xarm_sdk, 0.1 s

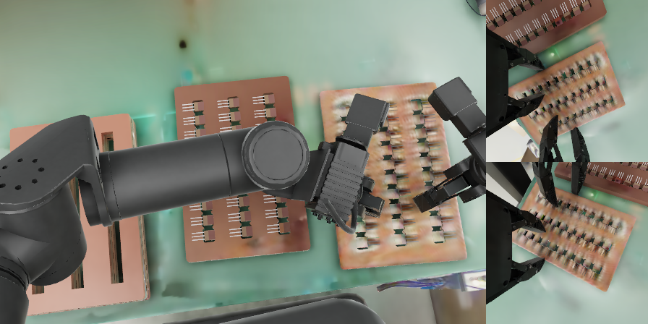R 281 -334 12, -1 13 -99, 39 -91 -12, 67. L 285 -182 16, 5 -22 -97, -49 -86 17, 66. Camera 148 -20 873, 25 0 -97, -13 -99 -3
right.set_servo_cartesian([280.5, -334.0, 12.0, -173.0, -2.6, 22.6])
right.set_gripper_position(530)
left.set_servo_cartesian([284.8, -182.5, 16.1, 170.1, -8.6, -28.2])
left.set_gripper_position(519)

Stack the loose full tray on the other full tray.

right.set_servo_cartesian([278.7, -330.0, 12.4, -172.5, -2.5, 22.7])
right.set_gripper_position(512)
left.set_servo_cartesian([283.3, -185.2, 17.3, 169.9, -8.6, -28.1])
left.set_gripper_position(510)
